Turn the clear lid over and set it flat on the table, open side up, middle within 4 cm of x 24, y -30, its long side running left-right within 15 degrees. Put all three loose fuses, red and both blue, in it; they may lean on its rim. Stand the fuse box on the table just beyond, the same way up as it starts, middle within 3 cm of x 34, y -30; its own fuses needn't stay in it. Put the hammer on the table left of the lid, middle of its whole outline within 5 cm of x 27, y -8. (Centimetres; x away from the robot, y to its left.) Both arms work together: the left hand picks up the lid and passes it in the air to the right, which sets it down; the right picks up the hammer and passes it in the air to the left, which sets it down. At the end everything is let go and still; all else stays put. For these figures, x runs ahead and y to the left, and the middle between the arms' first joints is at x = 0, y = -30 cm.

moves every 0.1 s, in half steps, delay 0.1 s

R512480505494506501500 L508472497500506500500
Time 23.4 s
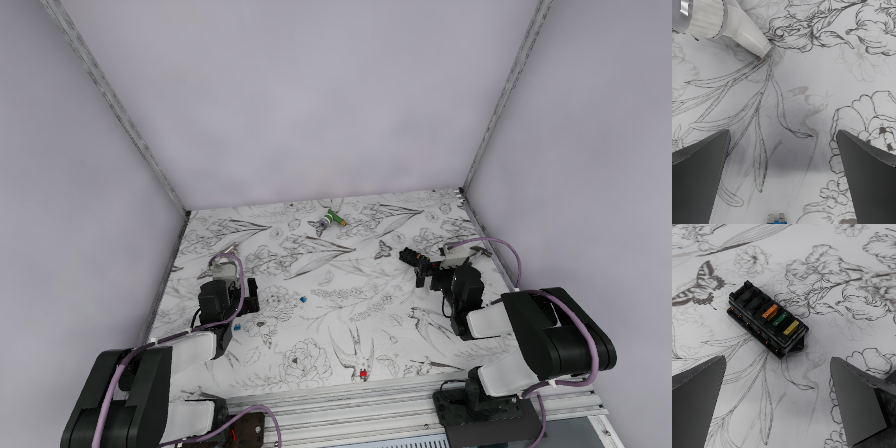C549 R572688372489527596599501511087 L422695354488552584599503513087

R523460508490512503500 L517444493502514498500
R552456523477530506491 L545420488506536497500
R579454541471546507491 L571400488514558495500
R598484545455558510486 L594402484514574495500
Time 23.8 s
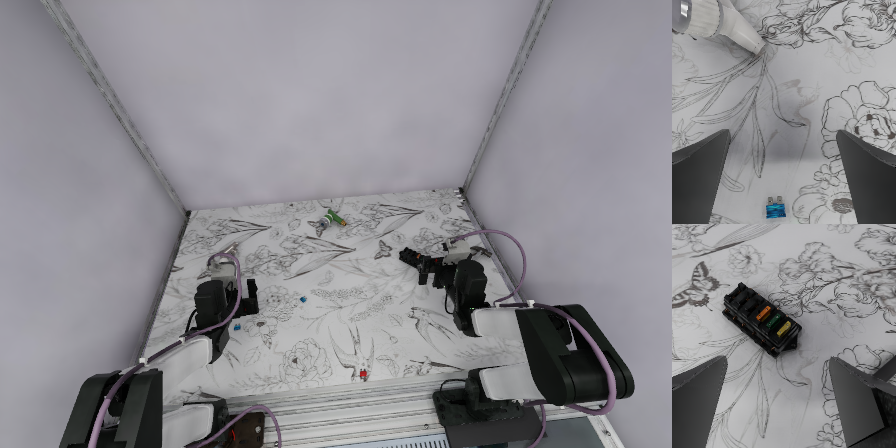C549 R576681375497532595600503503079 L426687351497550586600501503087

R608516532443562513492 L605414475510584495500
R611530520436564514488 L609420472510588495500
R609530514436566514493 L611418470510590495500
R607524512437566512488 L601424471510580495500
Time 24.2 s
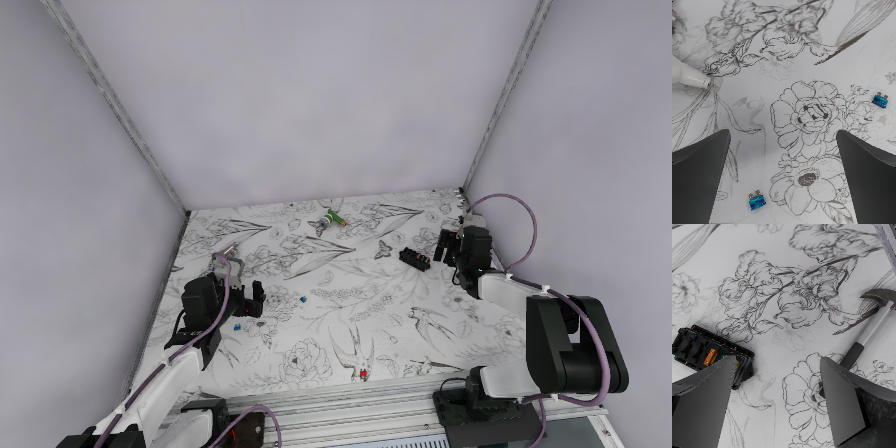C549 R592681383520554582596505473065 L439677348530545584594499467087

R605516511439568513492 L589428472510570495500
R606514509441568511488 L570440476510556495500
R606512504441568511493 L556450479510546495500
R601522495441566511488 L539460485508532497500
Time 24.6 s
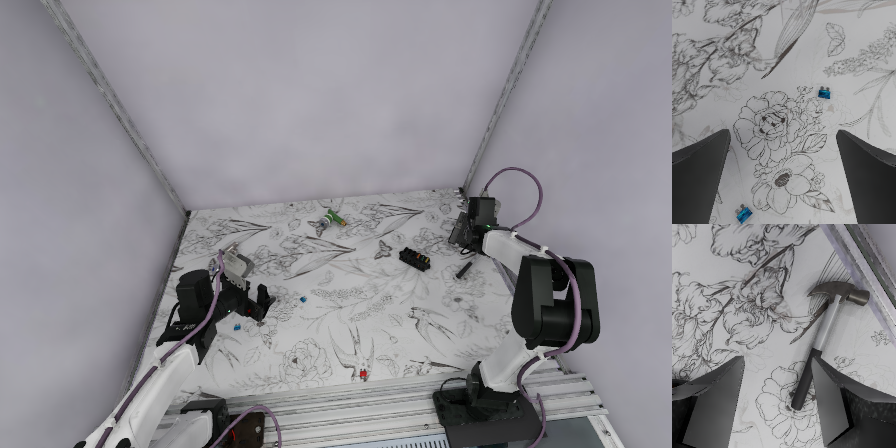C549 R607682390537574556584500445052 L448670345552543574583497444087

R593528488443564509492 L529466493508522497500
R566550476453548506495 L520468498508516499500
R541568466464534503500 L516468501508512499500
R518564461476520500500 L514468503508510499500
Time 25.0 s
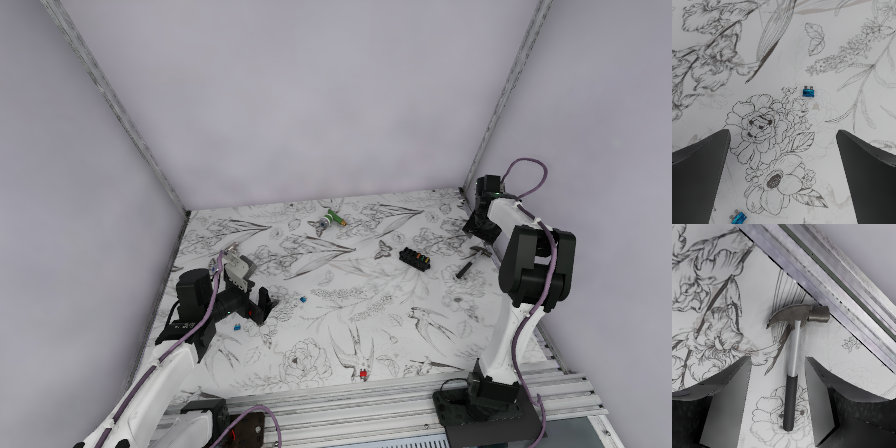C549 R618690393543586529569490428045 L450670344556543571579496439087

R510546475488514499500 L514468503510510499500
R511522487496510496500 L512472503508508499500
R513512489498508496500 L508482501506506499500
R514504495499508494500 L506490501
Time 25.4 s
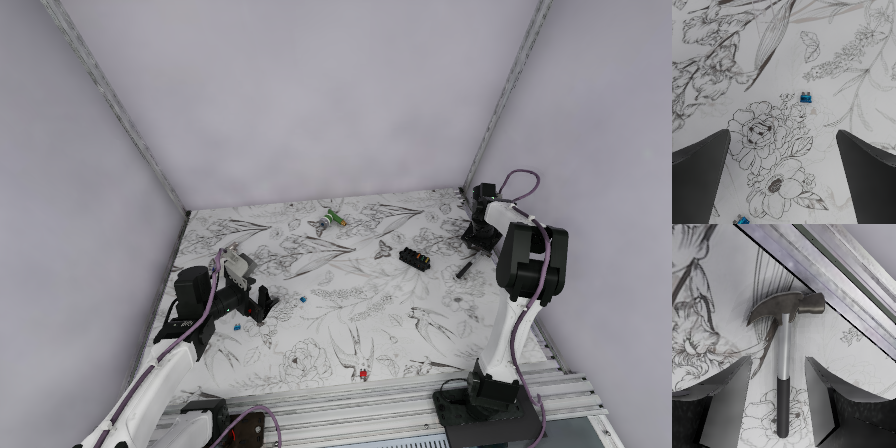C549 R618695390542588523567487427045 L451666344559540570577498436087

R514502497501508494500 L502496500
R514502495499508494500
R514502497499506494500
R512502497498506496500
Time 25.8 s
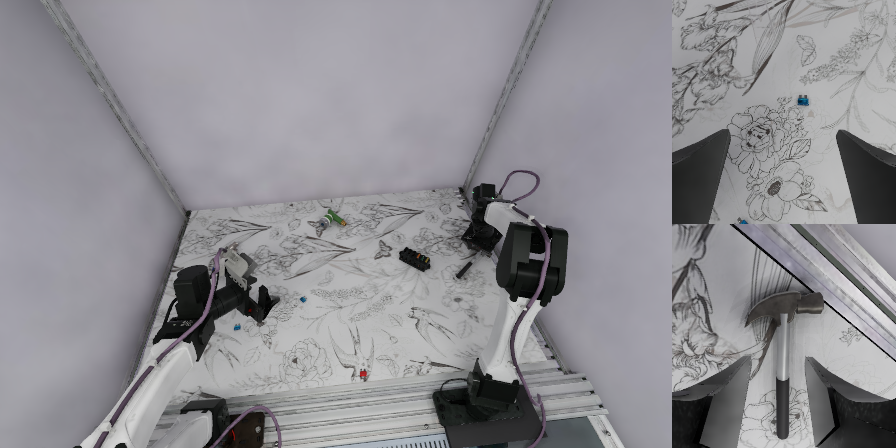C549 R618695390543587523566486426045 L452666344560539570576498436087

R510502499
R506498499
R504494500
R500494502
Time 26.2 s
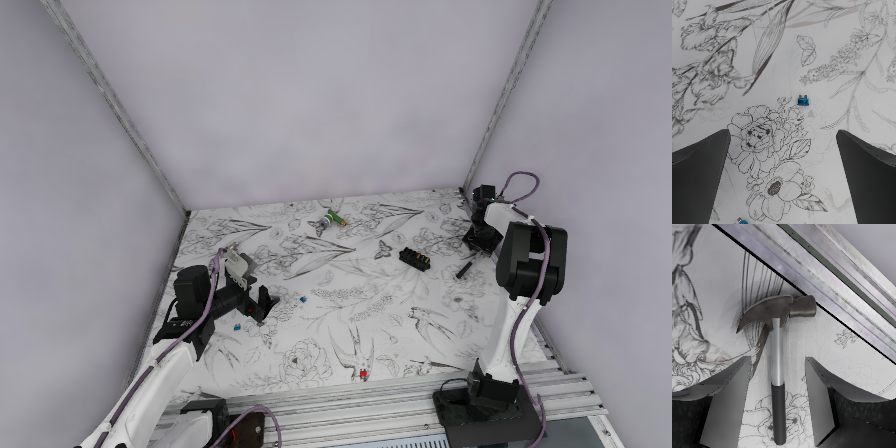C549 R620696389545587521564485425045 L452666344560539570576498436087

R500494504
R500494504
R500494504
R500494502
R500494502
R498496502
R498496502
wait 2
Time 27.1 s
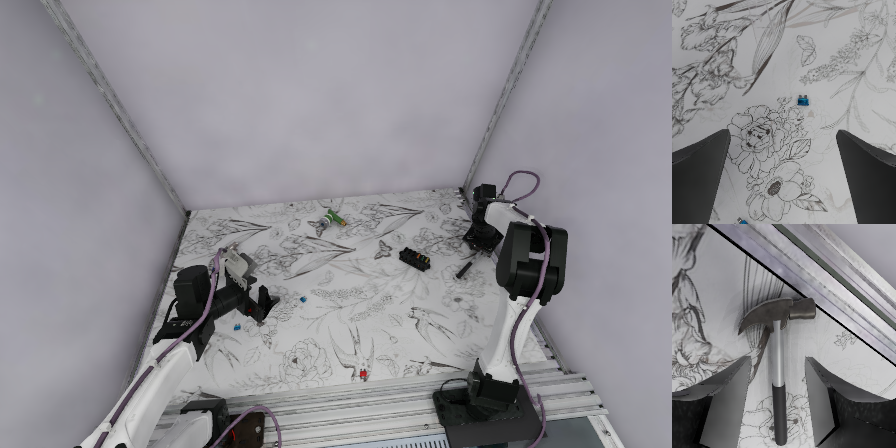C549 R620695390545586522564485424045 L452666344560539570576498436087

R498500496
hold
hold
hold
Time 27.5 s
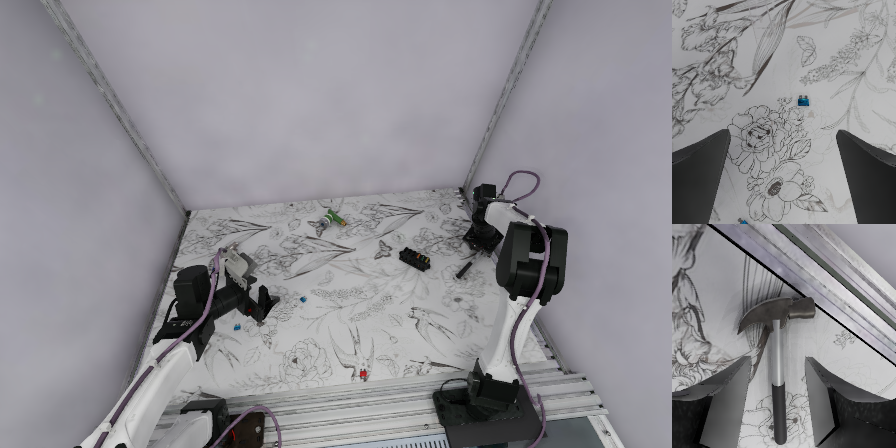C549 R620695390545587521564485425045 L452666344560539570576498436087

R498520500
R500538498
R498548498
R498560498
R498554496
R498540498
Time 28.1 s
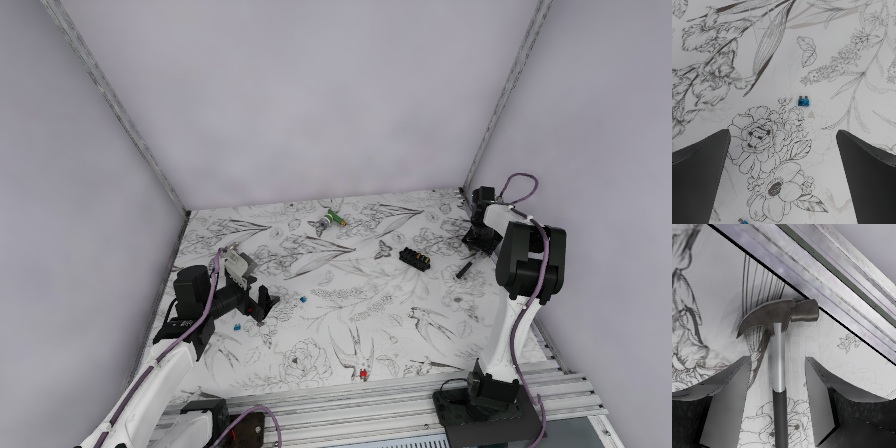C549 R620700390545587521564485425045 L452666344560539570576499436087

R500528498
R500522498
R498522496
R498522496
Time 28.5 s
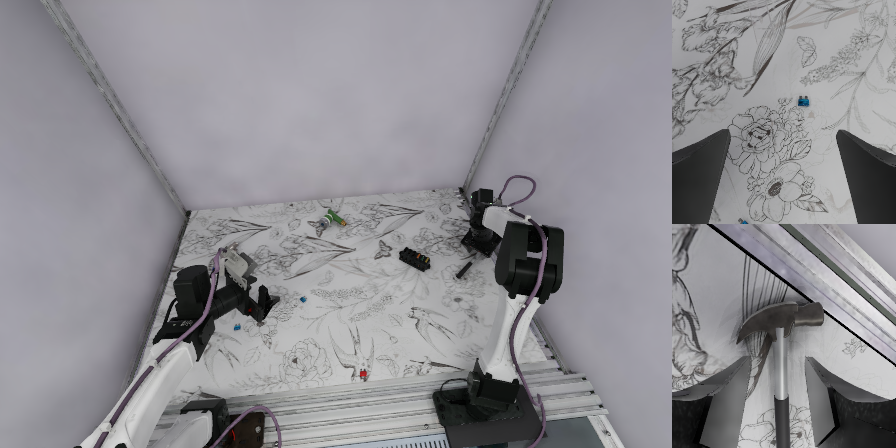C549 R620700390545586522564485424045 L452666344560539570576499436087

R499520494500498500460
R500512498500498500460
R500508500500498500469
R500504500500498500489
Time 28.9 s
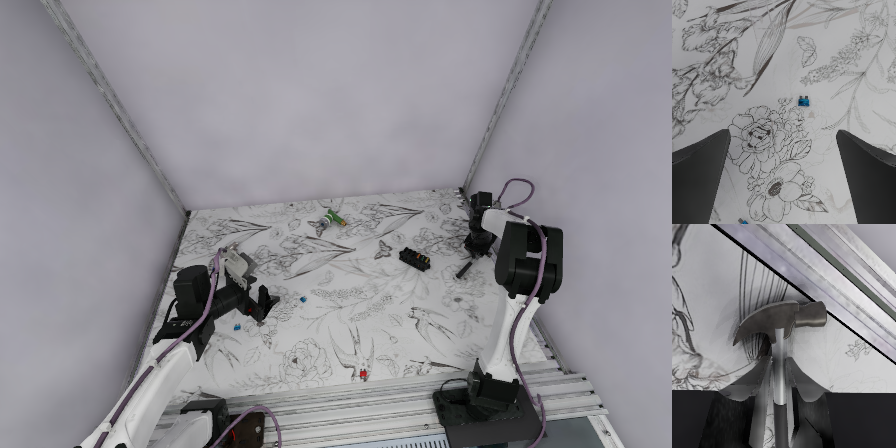C549 R620702389545586522564485425012 L452666344560539570577499436087

R500504500500498500489
R500504500500498500489
hold
hold
R500474500
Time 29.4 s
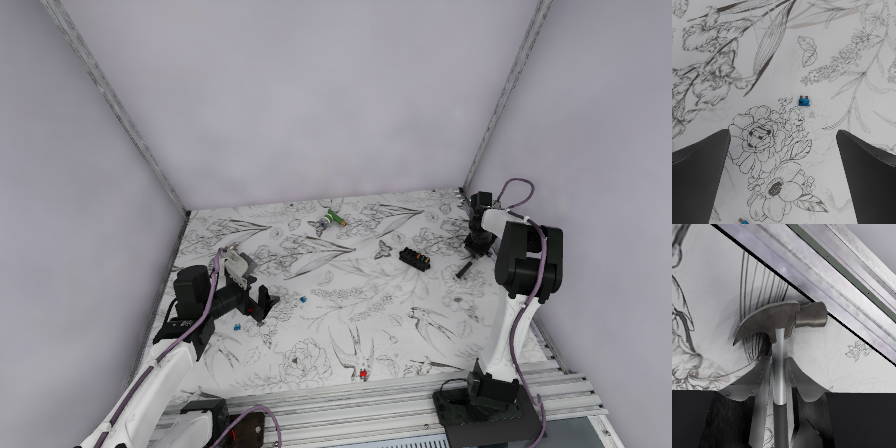C549 R620702389545586522564485425012 L452666344560539570577499436087

R498444500
R492396497502496502490
R486348495504494502490
R453332488521474508490
R419328481539456512490
R390346468549442516490
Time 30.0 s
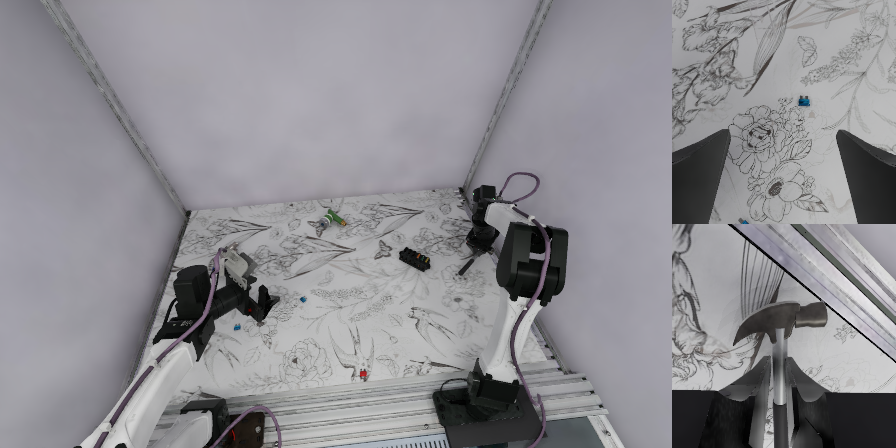C549 R616691386540588526569489429012 L452666344560539570577499436087

R372372472553432519490
R366398490557428519490
R366410496556426521490
R366406496560426521490
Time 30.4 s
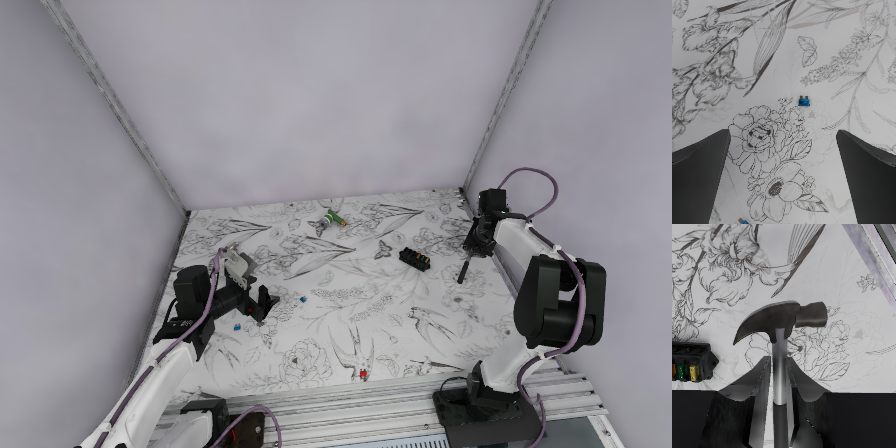C549 R599680376520584550587508452012 L452666344560539570577499436087

R366394498564426522490
R363388500568426522490
R360386495568424522490
R356386493568422524490
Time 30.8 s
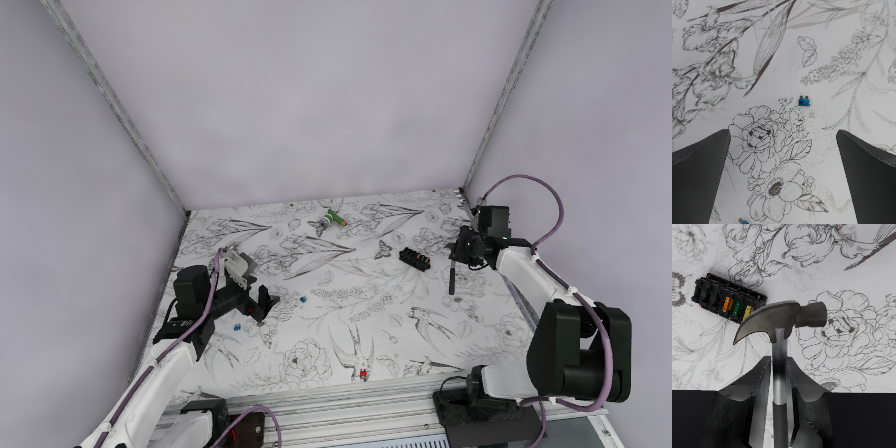C549 R582673370493572569595525483012 L452666344560539570577499436087

R355388487566422524490
R353386483566422526490
R353382479568422526490
R354380475570420526490
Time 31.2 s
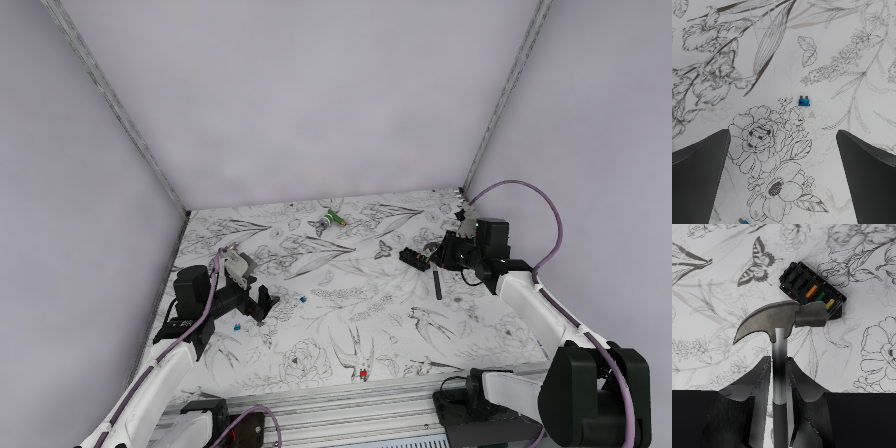C549 R564667366462554575591536520012 L452666344560539570577499436087

R354378469570420526490
R353374465572420529490
R355372459572420529490
R356370453572420531490 L520488498503510492495
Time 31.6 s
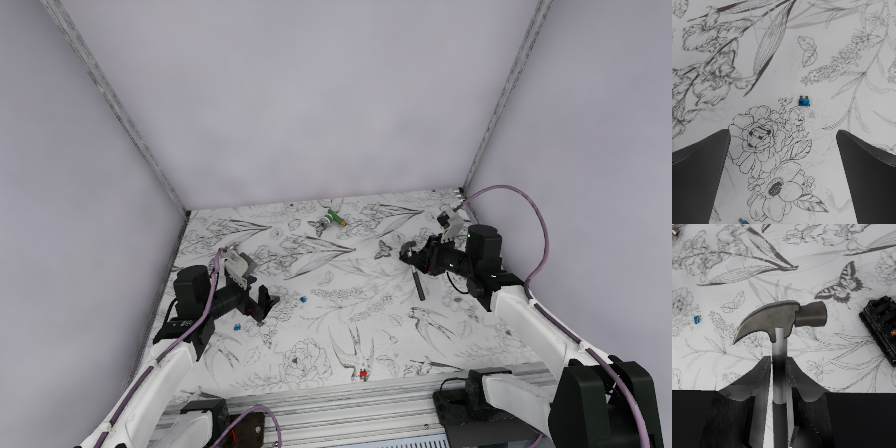C549 R545660361433533567574538555012 L452666344560539570577499436087

R360370449572422531490 L540476498507520487495
R362374445570422530490 L573456496514536475487
R365384442565422532490 L601440493517552465490
R371388438563424532490 L617430490520560458484
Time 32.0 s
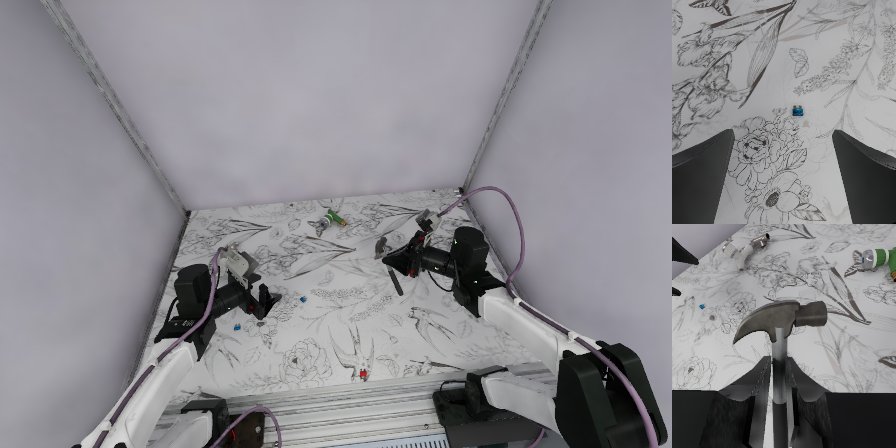C549 R525650355411510545545528585012 L458662345569531566570497428074

R375386437563426532490 L624422487522566454490
R395386440559436531490 L624412485526566452484
R412380448558444529490 L622408483529568450490
R435380462554456527490 L618408482526566452485
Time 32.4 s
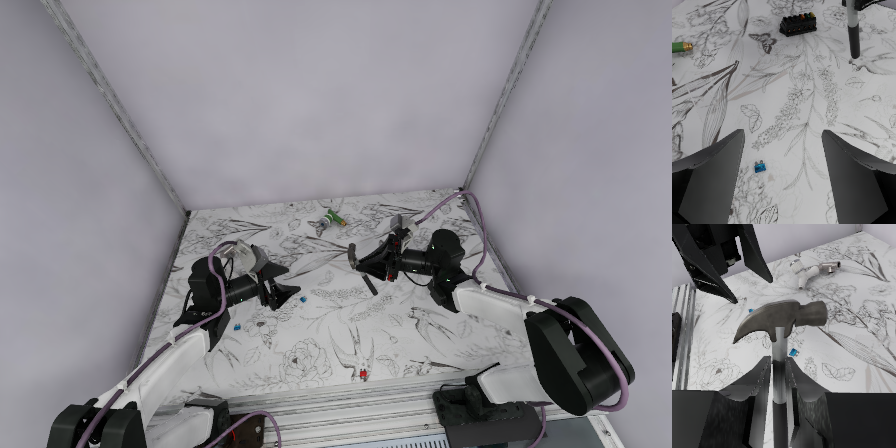C549 R508647348401495515514517598012 L476653345589509545546492411056

R451390469546466524490 L614408480528564454491
R470410477536476519490 L602412483525548466492
R482428482525486514490 L589408490527534472500
R489438487519490512490 L567420494522520482500
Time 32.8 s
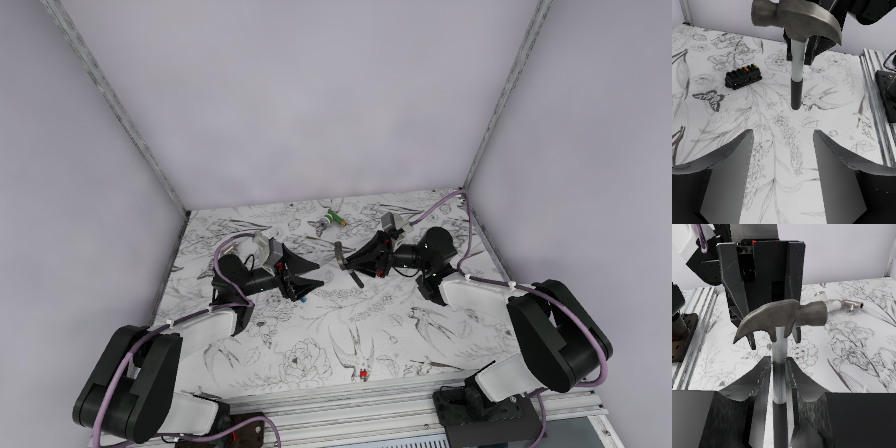C549 R503640345401488502501505600012 L492646343597490521520493402047

R491440491517494510490 L552442503515510489500
R491442491515494509490 L531472509505504494500
R491444493515494509490 L519488512
R493448493513496509490 L509494517
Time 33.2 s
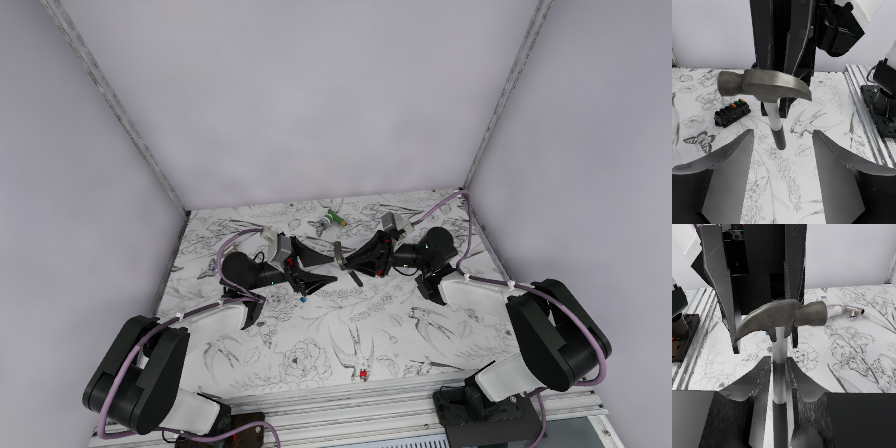C549 R503638345401486500500502600012 L498640341598484513513500401047

R497462494509496507490 L507496517
R500480496 L507494517
R502490496 L507494517
R502494498 L505494514
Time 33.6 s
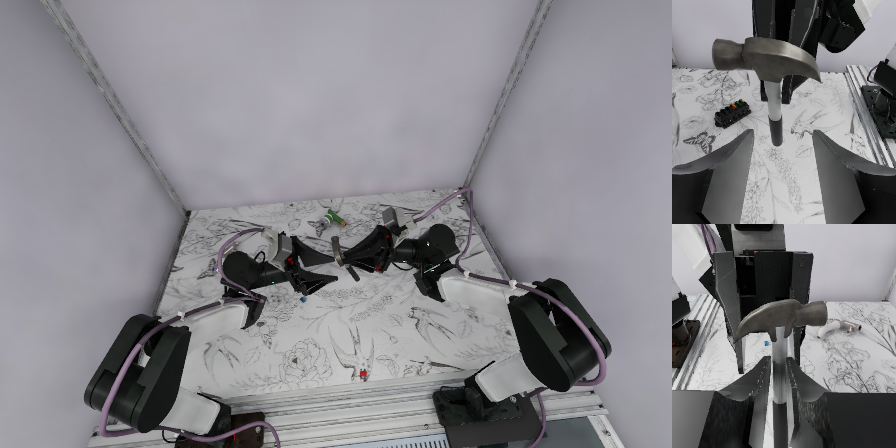C549 R502633344401483497497498600012 L498640343598484514514499401047

R502496500 L503496508
R502496500 L502498504
hold
hold
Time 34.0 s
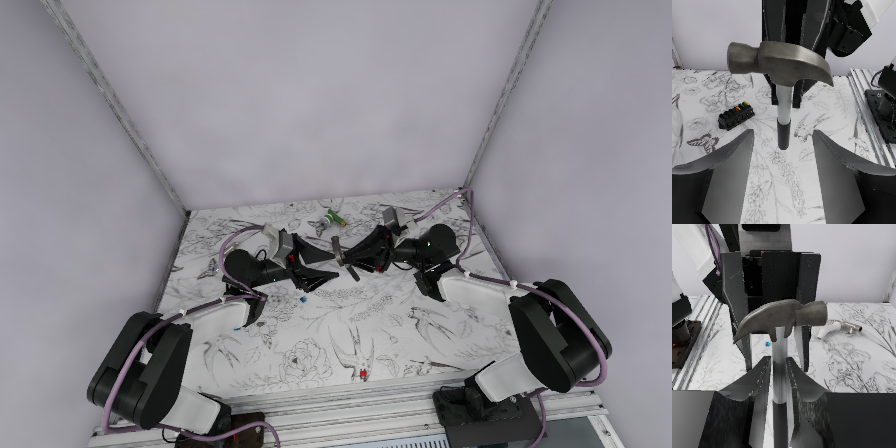C549 R502633344401483497497497600012 L499639344597483515515499401047

hold
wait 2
L522502500
L542498504
L552498505
